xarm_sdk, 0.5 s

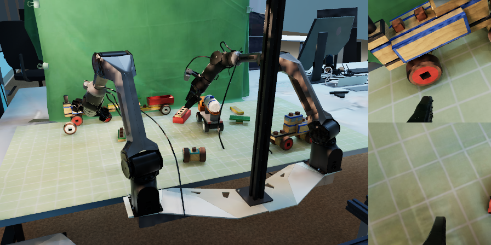R 470 -1 118, 25 51 -82, 93 -36 6, 72. L 527 404 99, 89 2 -45, -19 -89 -41, 78. Camera -689 424 499, 88 -31 -36, -33 -94 0
right.set_servo_cartesian([469.7, -1.2, 118.4, 176.1, -34.4, 71.0])
right.set_gripper_position(612)
left.set_servo_cartesian([527.2, 403.8, 98.7, -138.0, -52.6, -47.4])
left.set_gripper_position(661)

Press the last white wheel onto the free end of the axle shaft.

right.set_servo_cartesian([469.7, -1.2, 118.3, 176.0, -34.4, 71.1])
right.set_gripper_position(610)
left.set_servo_cartesian([526.0, 470.0, 106.3, -142.9, -69.6, -39.4])
left.set_gripper_position(667)
